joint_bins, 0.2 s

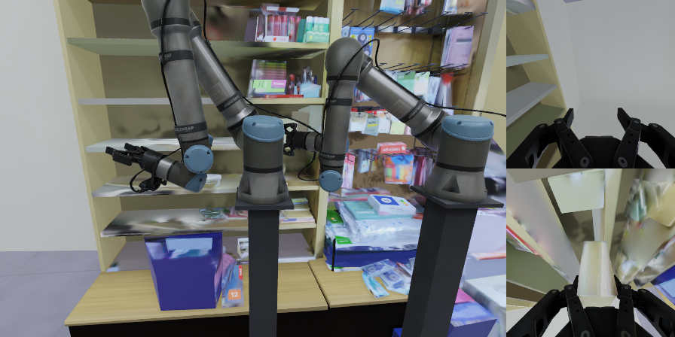R joints -17 -144 -124 87 62 -261, 420 206 729, 72 70 -3, -13 9 -99, 64. L joints 12 -124 -154 -59 -67 -7, 137 779 740, 19 93 33, -98 19 3, 87. Camera -716 333 887, 97 -2 -25, -2 -100 0

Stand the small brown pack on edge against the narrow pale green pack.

127 128 128 128 129 128 68 128 128 128 128 128 128 255
